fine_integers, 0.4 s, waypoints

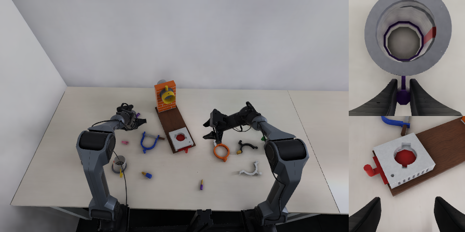R 362 -96 113, 7 69 -72, 100 -9 1, 60. L 426 284 34, 34 9 -93, 26 -96 0, 13. Camera -117 41 929, 57 2 -82, 3 -100 0
36219,-9616,11290,-18564,-17075,-7598,6029,42637,28351,3407,-30189,-4077,-5576,1276

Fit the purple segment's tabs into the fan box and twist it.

36216,-9605,11276,-18576,-17079,-7583,6050,41851,24404,6689,-30393,-3232,-5428,0
